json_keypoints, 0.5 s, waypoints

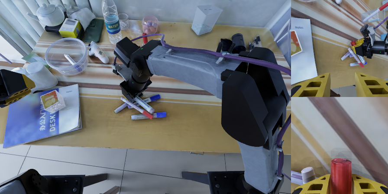R 323 56 24, 1 29 -96, 69 -69 -20, 19. L 247 303 217, 50 -52 -69, 14 -74 66, 25. Camera 56 10 545, 43 -2 -90, -2 -100 1
{"right": {"points": [321.4, 20.6, 138.6, 309.6, 69.1, 27.7, 336.8, 42.0, 19.9]}, "left": {"points": [187.2, 365.9, 299.9, 250.0, 286.7, 231.4, 243.9, 320.0, 202.0]}}

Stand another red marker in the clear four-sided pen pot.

{"right": {"points": [367.7, -37.2, 255.9, 399.7, 49.9, 179.1, 415.1, 38.0, 174.6]}, "left": {"points": [187.3, 365.9, 299.8, 249.9, 287.1, 230.9, 244.0, 319.6, 202.2]}}
